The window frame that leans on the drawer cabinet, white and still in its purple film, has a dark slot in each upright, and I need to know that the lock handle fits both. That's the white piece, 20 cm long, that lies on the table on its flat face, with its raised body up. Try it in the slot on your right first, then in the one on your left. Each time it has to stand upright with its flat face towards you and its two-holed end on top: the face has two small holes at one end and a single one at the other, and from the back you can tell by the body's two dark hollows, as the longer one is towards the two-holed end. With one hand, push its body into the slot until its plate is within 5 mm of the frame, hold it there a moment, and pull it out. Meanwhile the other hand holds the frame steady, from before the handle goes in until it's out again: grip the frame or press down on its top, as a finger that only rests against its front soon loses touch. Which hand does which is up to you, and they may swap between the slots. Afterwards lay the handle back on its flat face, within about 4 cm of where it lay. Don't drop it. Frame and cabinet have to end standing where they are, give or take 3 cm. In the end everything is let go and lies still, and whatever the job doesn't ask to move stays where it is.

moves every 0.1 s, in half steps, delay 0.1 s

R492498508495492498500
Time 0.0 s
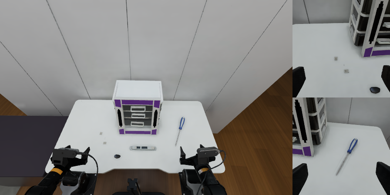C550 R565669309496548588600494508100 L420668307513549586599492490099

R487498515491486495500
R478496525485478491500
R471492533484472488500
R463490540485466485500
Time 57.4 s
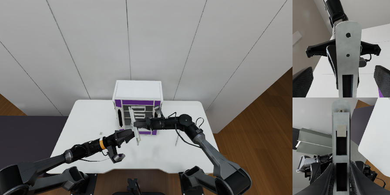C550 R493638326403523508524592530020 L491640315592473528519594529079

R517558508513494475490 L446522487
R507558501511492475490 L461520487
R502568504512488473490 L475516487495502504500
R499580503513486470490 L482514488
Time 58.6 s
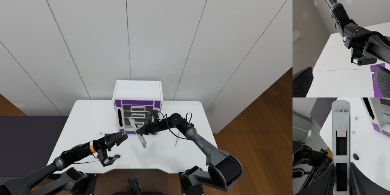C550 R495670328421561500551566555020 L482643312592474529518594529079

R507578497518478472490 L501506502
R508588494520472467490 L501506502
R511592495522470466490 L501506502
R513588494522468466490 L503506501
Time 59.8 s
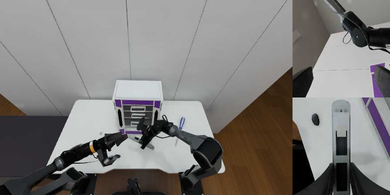C550 R499705327459591496531518593020 L482643312592474529518594528079

R514572496523458477490 L501506502
R514574496519460478490 L502506504
R514576496518462481490 L501506502
R511574495511472486490 L501506502
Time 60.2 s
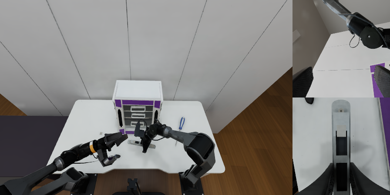C550 R500716327470595498512505599020 L482643312592474529518594528079

R509566496507480490490 L501506502
R508552494504488494490 L503506501
R508542494503494497490 L503506501
R506536493 L501504502
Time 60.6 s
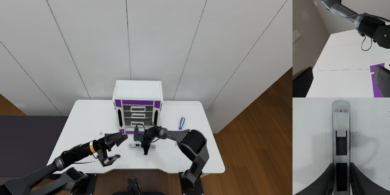C550 R501725327473596500504501600020 L482644312592474529518594528079

R506532493 L500504504
R506524493 L502504504
R507522490 L501504502
R507522490 L501504502
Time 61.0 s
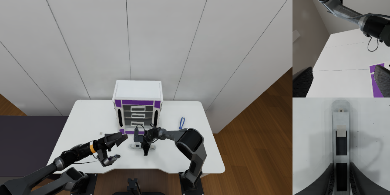C550 R501728327473596500504501600020 L482644312592474529518594528079

R507520490 L502504504
R508522492 L501504502
R508522492 L501504502
R509520491 L501504502
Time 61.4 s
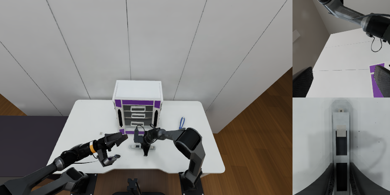C550 R501731327473596500504501600020 L482644312592474529518594528079

R509514491 L501504502
R509510491 L501504502
R508508492 L501504502
R508510492 L501504502
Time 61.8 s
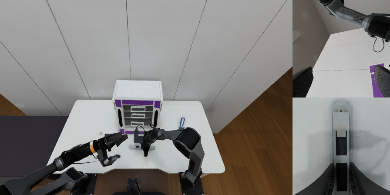C550 R501731327473596500503501600020 L482644311592474529518594528079

R508508492 L501504502
R508508492
R508510492
R508508492
R509508491
R508510492
R509510491
R508508492
R508508492
R509510491498498496537
R508508492498498496537
R508508492498498496528
R508508492498500496508
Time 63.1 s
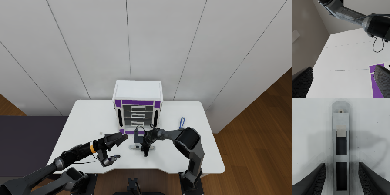C550 R501731327473596500503501600055 L482644311592474529518594528079

R508508492
R508508492
R508508492
R508508492
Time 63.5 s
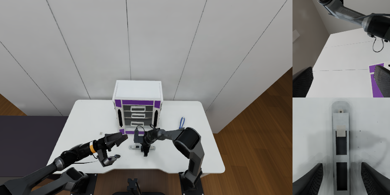C550 R501731327473596500504501600055 L482644312592475529517594528079

R508508492
R506490493
R504468494
R507430495498498501500
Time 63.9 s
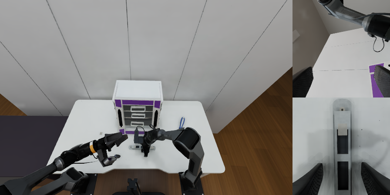C550 R502731327474597501504500600055 L482644312592475529517594528079

R508398499
R512392501
R518400501
R522424499
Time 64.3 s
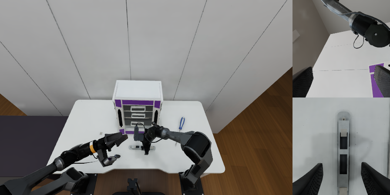C550 R503714325473596499501501600055 L482644312592475529517594528079

R519444498
R513466501
R507482501
R503488503
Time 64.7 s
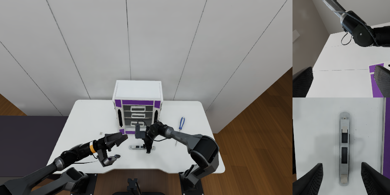C550 R504709325474596499501502600055 L482644312592475529517594528079

R502490504
R502490504
R502490504
R503490503
R503490503
R502492504
R502494504
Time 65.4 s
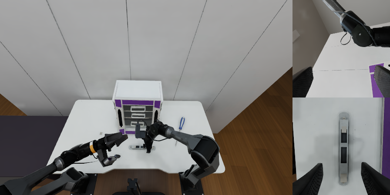C550 R504709325473596499502501600055 L482644312592475529517594528079

R502494504
R501494502
R503494501
R501494502
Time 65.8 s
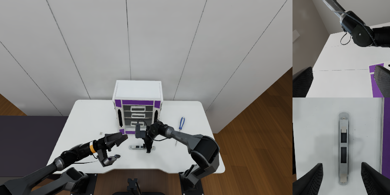C550 R504709325473596499502501600055 L482644312592475529517594528079

R501494502
R501494502
R503494501
R503494501
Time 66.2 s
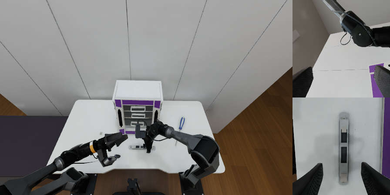C550 R504709325473596499502502600055 L482644312592475529517594528079

R501496502
R501496502
R501496502
R501496502
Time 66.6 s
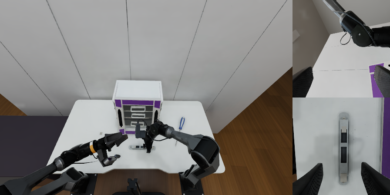C550 R504709325473596499502501600055 L482644312592475529517594528079

R501496502
R501496502
done
